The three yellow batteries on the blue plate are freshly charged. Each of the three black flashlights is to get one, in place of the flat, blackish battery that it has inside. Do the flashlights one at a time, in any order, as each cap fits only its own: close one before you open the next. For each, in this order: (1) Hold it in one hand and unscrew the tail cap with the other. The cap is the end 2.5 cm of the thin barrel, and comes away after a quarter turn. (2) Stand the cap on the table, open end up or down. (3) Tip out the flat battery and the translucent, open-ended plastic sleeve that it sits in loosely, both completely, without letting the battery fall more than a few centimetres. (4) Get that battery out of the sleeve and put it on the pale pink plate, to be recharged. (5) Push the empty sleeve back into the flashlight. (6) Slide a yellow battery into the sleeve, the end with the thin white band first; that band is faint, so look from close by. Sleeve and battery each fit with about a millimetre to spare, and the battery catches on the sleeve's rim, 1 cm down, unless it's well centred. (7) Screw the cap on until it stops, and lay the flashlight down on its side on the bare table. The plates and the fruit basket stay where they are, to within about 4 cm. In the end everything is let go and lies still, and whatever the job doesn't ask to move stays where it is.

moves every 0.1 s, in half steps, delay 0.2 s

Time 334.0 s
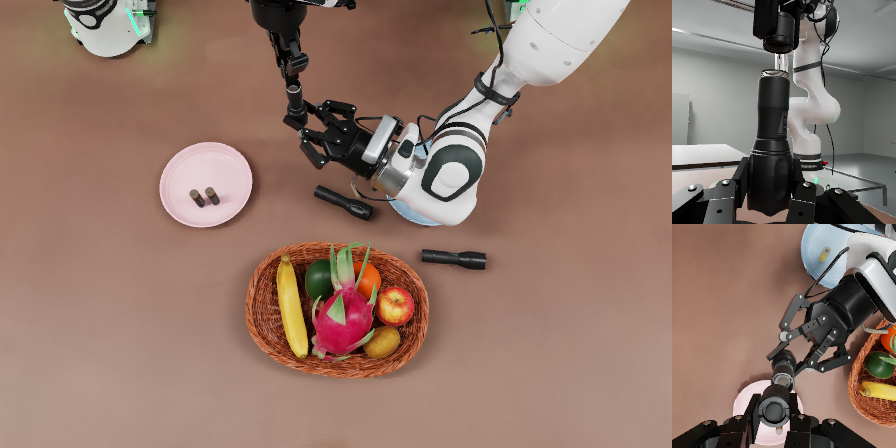C571 R477673374498600497543498410027e382599445 L476703374415472544545501589038e594633401

R508506504
R504502502
hold
R498496502
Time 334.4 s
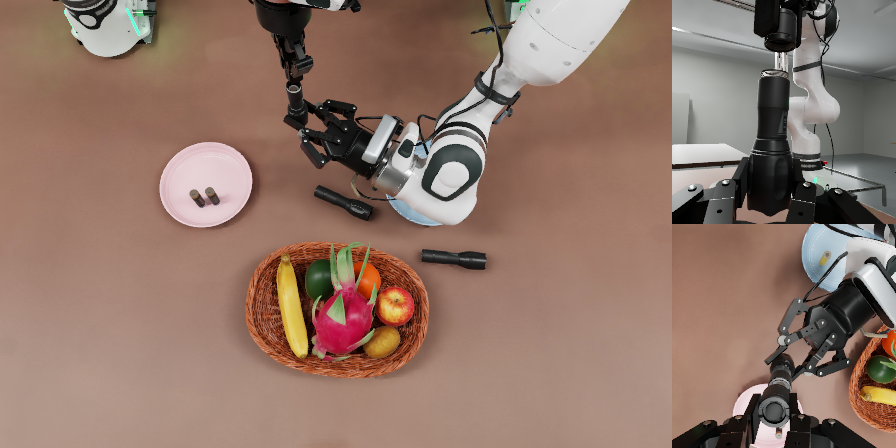C571 R479674374498600498543499410027e383600444 L476703374415472544546500589038e594633401

R498496502
R496498500
hold
hold
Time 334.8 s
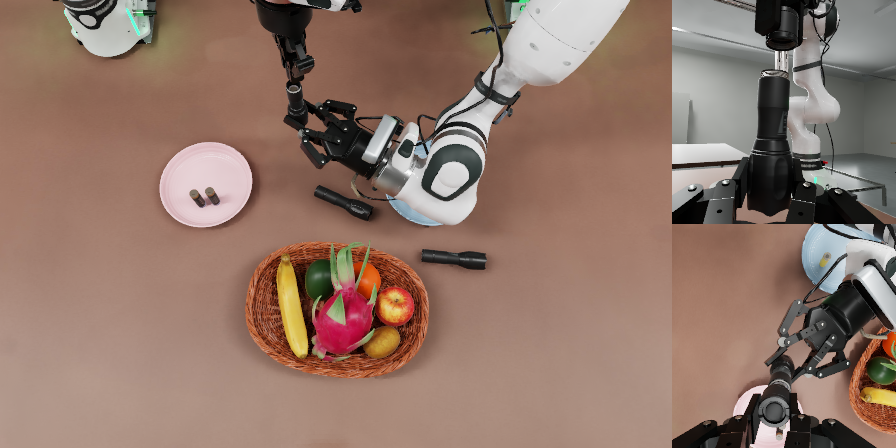C571 R479674374499600499543499410027e383600444 L476703374414472544546500589038e594633401

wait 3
R476516516500510500490 L506508512506496490490
R452530528500520500490 L512518528514492480490
R444536532500524500490 L514518532516490476490
R436548536496528498490 L516516536518488476490
R432558540496530498490 L518512536518488476490
R428568542496534496490 L518512534520490474490
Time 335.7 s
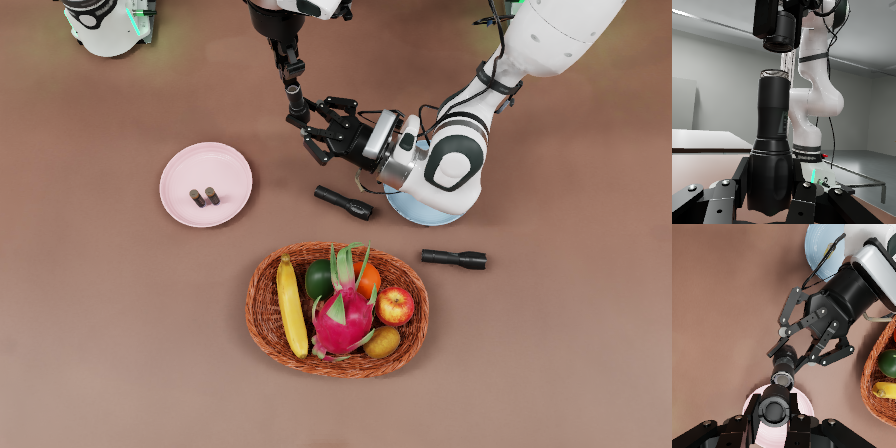C571 R475678376497600501537502407027e381599446 L477707377411477540543493590038e595629403

R438556536496528496490 L516508528516492480490
R438558534494528496490 L514508526516492480490
R436560534494530496490 L512510526518490478490
R434566538496534496490 L512512528520488476490
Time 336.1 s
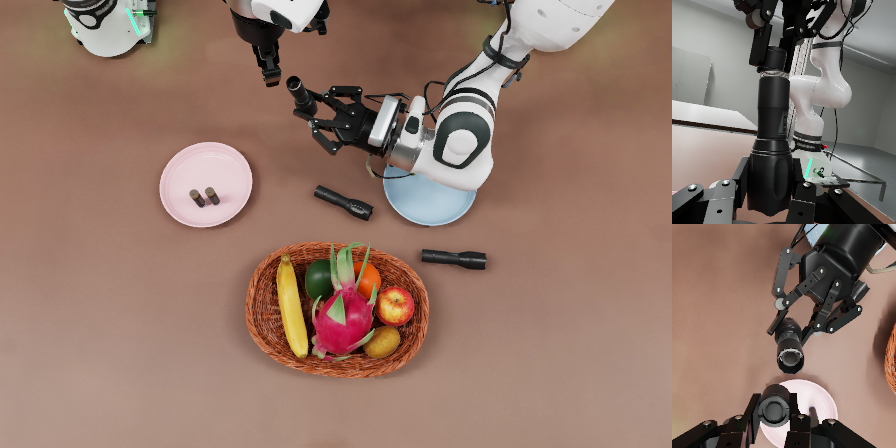C571 R468686381497600501525502403027e375597451 L479710382407485535537481591038e596623408

R442554532496528496490 L508506526516492482490
R440556534496528496490 L508504528516492482490
R440556534494530496490 L508506528516492480490
R434564538494532496490 L508510530518490476490
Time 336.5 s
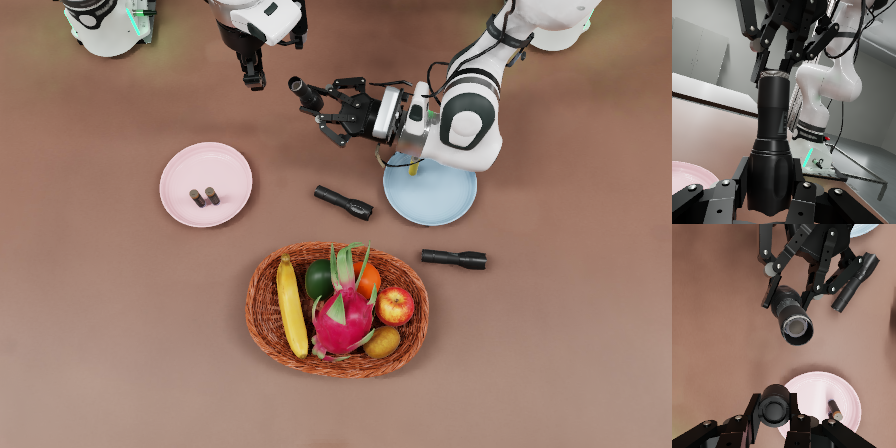C571 R460696385497600501512502401027e371595455 L481713387405493530530470590038e597618412

R444552532494526496490 L506504526514492482490
R442554534496528496490 L506502528514492482490
R440554534496530496490 L506502528516490480490
R436562536496532496490 L508506530518490478490
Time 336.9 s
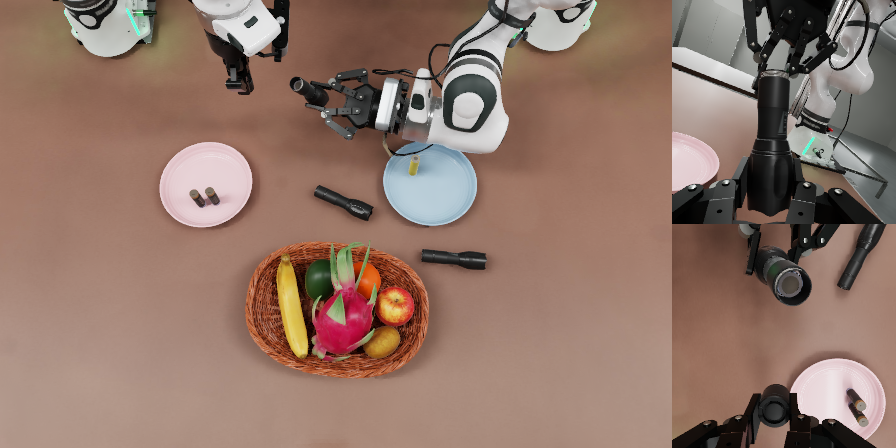C571 R453705389497600501500501400027e368595458 L483716391403502526523461589038e598613417

R444550532494526496490 L504500526514492482490
R442552534494528496490 L504498528514492482490
R440554536494530496490 L504498526516490482490
R436560538494532496490 L504502530518490480490
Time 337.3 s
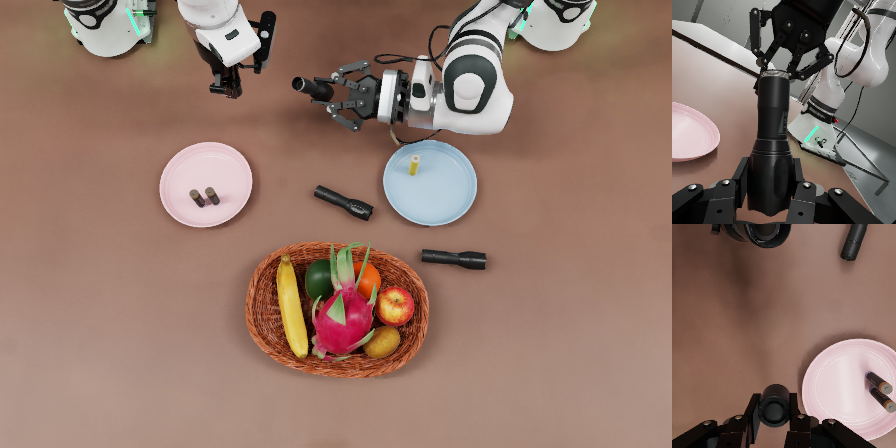C571 R446714393498600502487502401027e366594460 L485720395403511522514452587038e598609422

R446548532494526496490 L502496526514492484490
R448552532494526496490 L502496526514492484490
R450558530494528496490 L502496526516490482490
R448566532494532496490 L502500530518490480490
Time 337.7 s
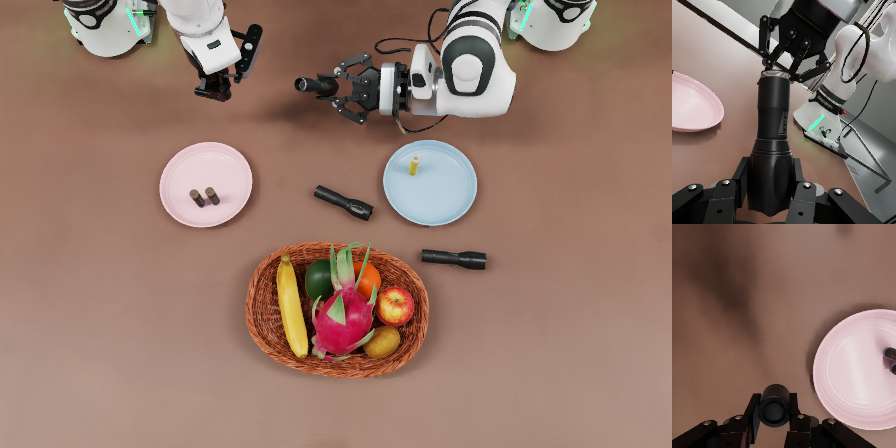C571 R438723397498600502474502403027e364594462 L487723400404521519505445583038e599606428

R456556528494526498490 L498494526514492486490
R464564526496526498490 L498494530514492484490
R472572522496528498490 L500498532518490480490
R478578518496528498490 L500500532518488480490
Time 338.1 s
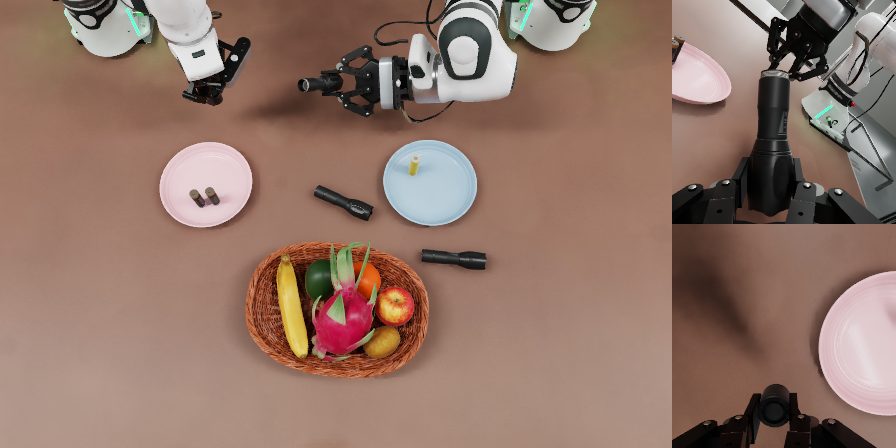C571 R432733401498600502462501408027e364594462 L490726404406530517495439579038e599604432

R484592514498522498490 L502502542522486476490
R492598510498514498490 L504506548524486472490
R498594506498508500490 L506510554526484468490
R500588506 L506512556528484466490
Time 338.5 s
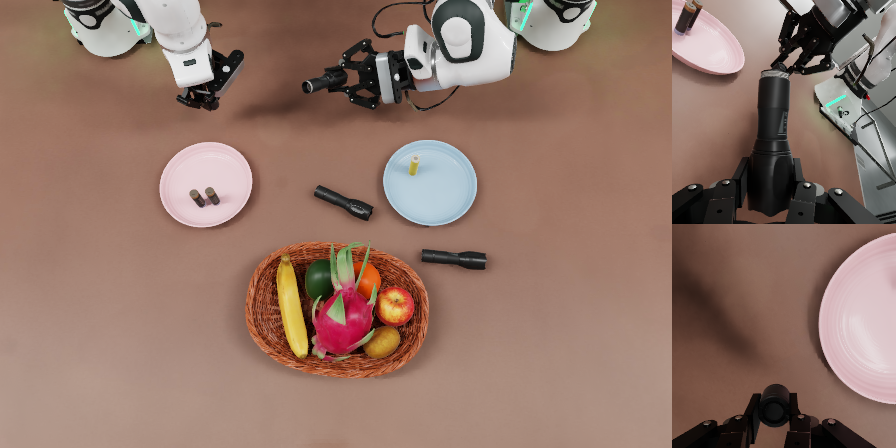C571 R428742402500600501452500412027e367595459 L492731409410542515481433572038e599602437

R502574504 L504516554528484466490
R502562502 L502520552528484466490
R504550500 L500528546528484466490
R506540498 L496536542528486466490
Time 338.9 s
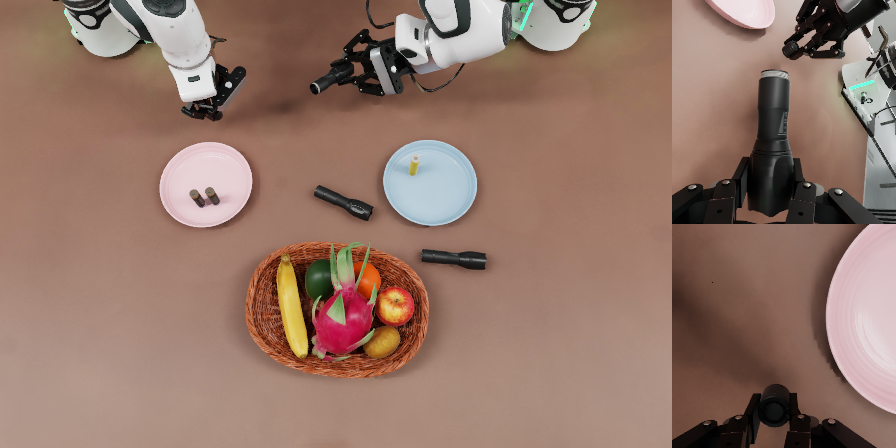C571 R427754403500600502449501414027e375597449 L496736417420558514461430560038e598600443

R506530496 L490544530528488466490
R506524496 L480554520530488466490
R504518496 L472574510528490468490
R502516496 L464590504526490472490
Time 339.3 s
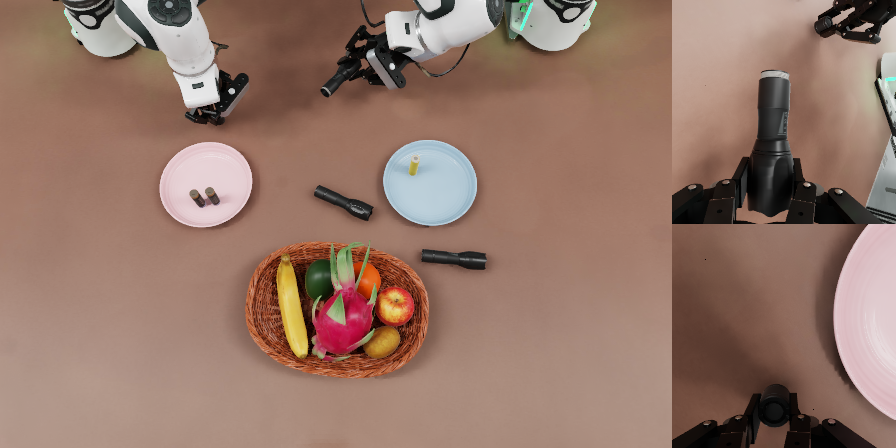C571 R428759404500600502449501414027e378599444 L501742424432571516441433546038e596600444

R502514496 L460576502520494484490
R502512496 L450554504526486494490
R502510496 L442532506532478502490
R502510496 L438512504536470506490
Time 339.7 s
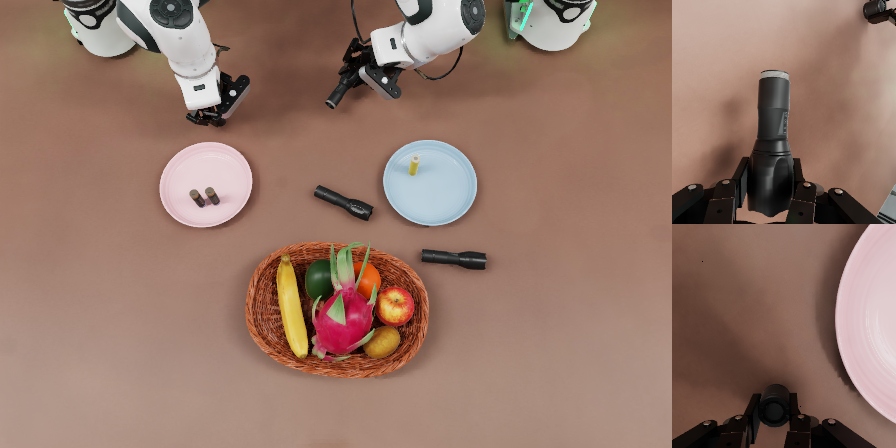C571 R428760404500600502449501414027e379599443 L501752425441578520429438535038e591604438

R502508498 L436498502540464510490
R502508500 L434484498544462512490
R500506502 L436476494546462514490
L436470490548462514490
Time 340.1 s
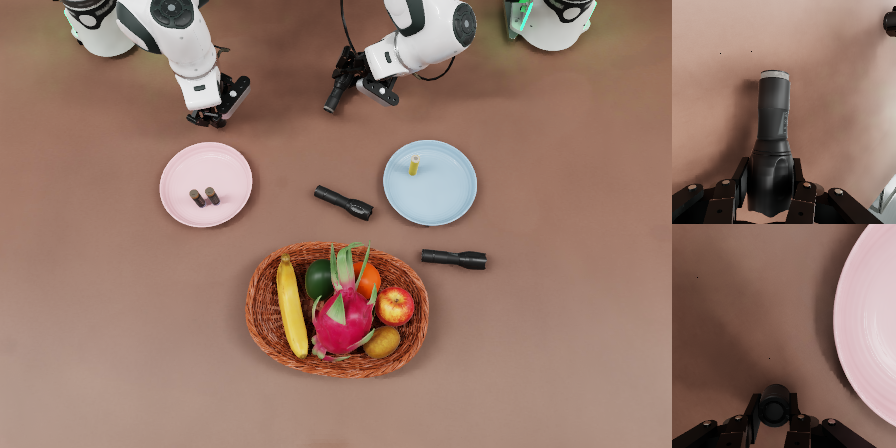C571 R428761403500600500449500414027e380599442 L497755427439576523425435514038e588608433

L438466488548462512490
L438464486550462512490
L438462484550464512490
L440460480552466512490
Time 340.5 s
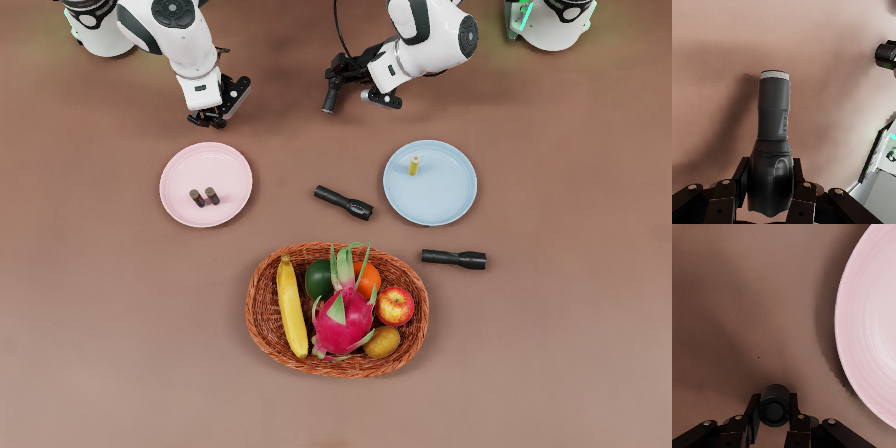C571 R428761403500600500449500414027e380600442 L493751426432569526427433485038e589608431

L444462476552466512490
L446464472554468510490
L448466470554470510490
L450468468554472510490
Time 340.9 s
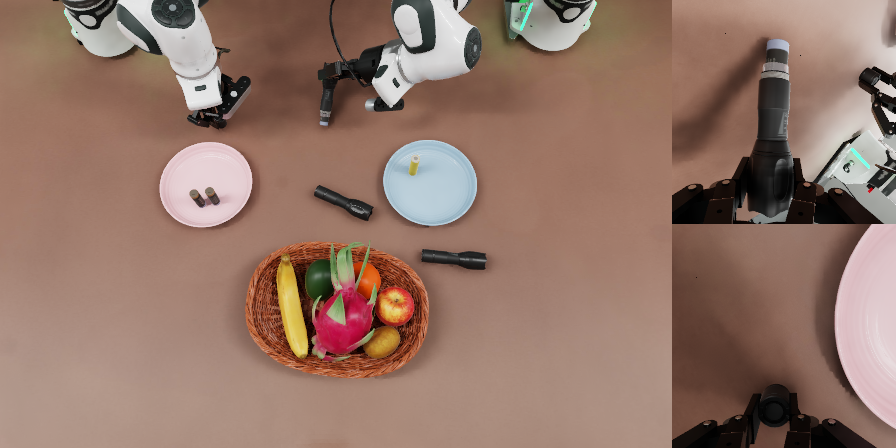C571 R428761403500600500449500414027e380600442 L489746423425561528434438457038e592608429

L454470466554474510490
L456474462556478510490
L460476460556480510490
L462482458558482508490
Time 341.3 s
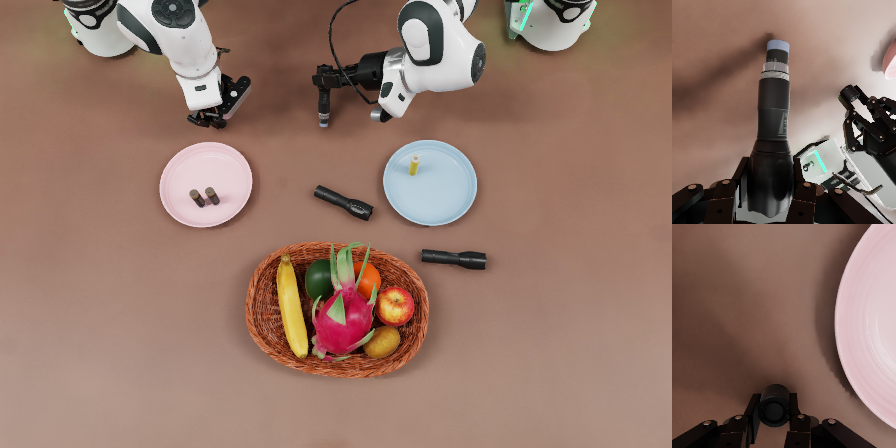C571 R428761403499600500449500414027e380600442 L486742418419552528445451433038e594609426

L466484456558482508490
L468488456556484508490
L470492458550488508490
L474496462542490508490
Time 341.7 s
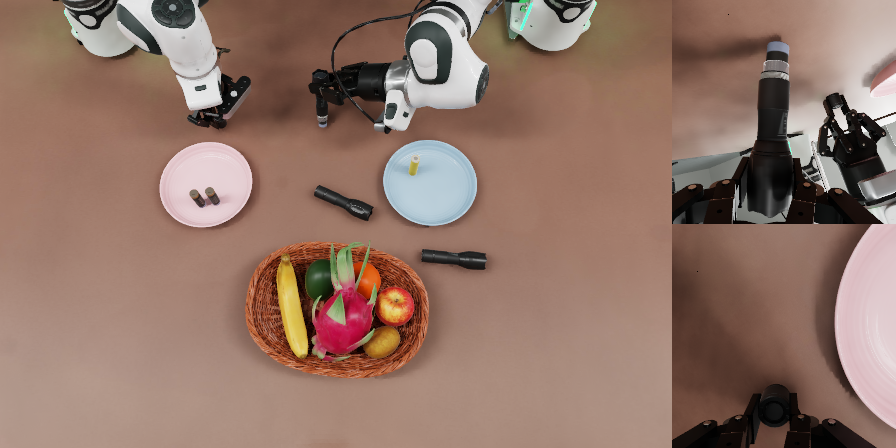C571 R428761403500600500449500414027e380600442 L484738412415543530455470416038e595611421

L476498472530496508490
L478498476526498508490
L478496478524500506490
L480496476526500506490
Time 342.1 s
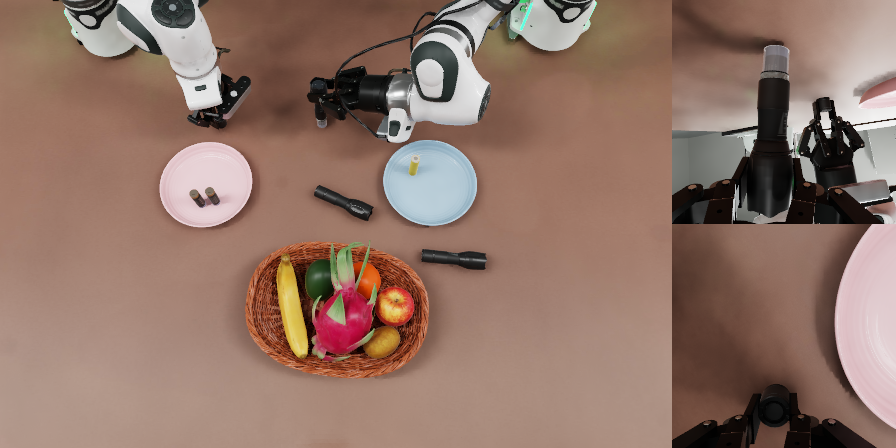C571 R428761403500600500449500414027e380600442 L483738408412537531462486409038e597615416

L482496472526498506490
L482498472526498508490
L484498478520500508490
L484500484514502508490
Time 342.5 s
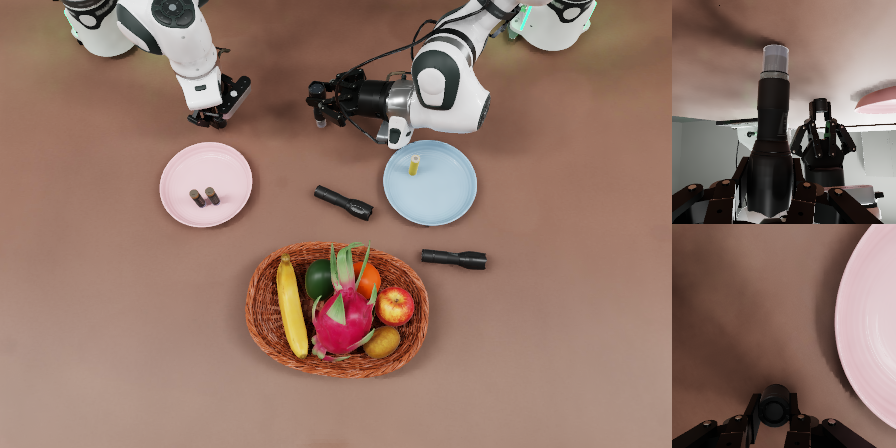C571 R428761403500600500449500414027e380600442 L482738405411533532465495407038e597616414

L484500488510504508490
L484498492508506506490
L484496492506506506490
L484496492506506506490
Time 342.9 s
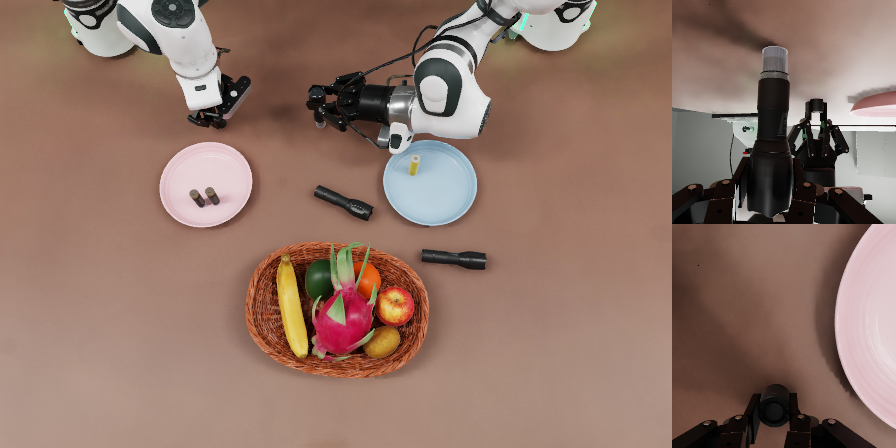C571 R428761403500600500449500414027e380600442 L482738404410531532467499406038e597618412

L486498492504504506490
L490502494
L494504498
hold
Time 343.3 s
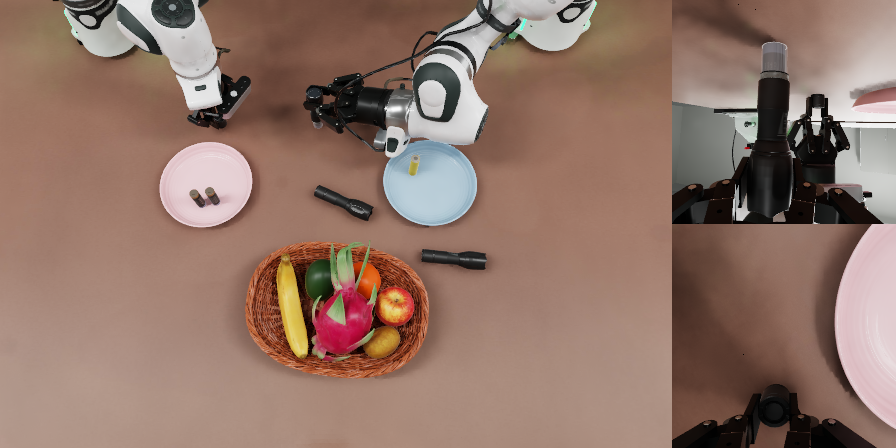C571 R428761403500600500449500414027e380600442 L481737403410529534465501406038e597619411

hold
L502496502
L502496502
L502496502
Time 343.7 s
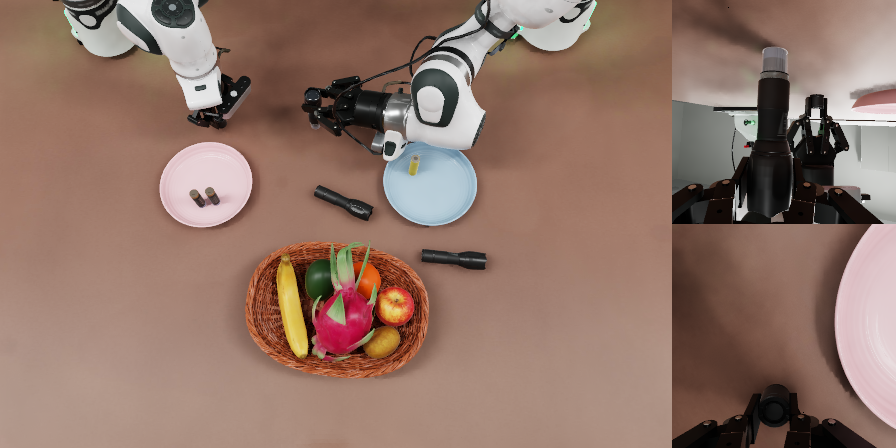C571 R428761403500600500449500414027e380600442 L480738402410527535464501407038e597621409

L502496502
L502496502
L502496502
L502496502
R500494502502500500531 L502480504
R500488502502500500531 L502466504
R500476502502500500531 L504452504
R500464500500500500521 L506446506
R500446498500502500507 L508442508
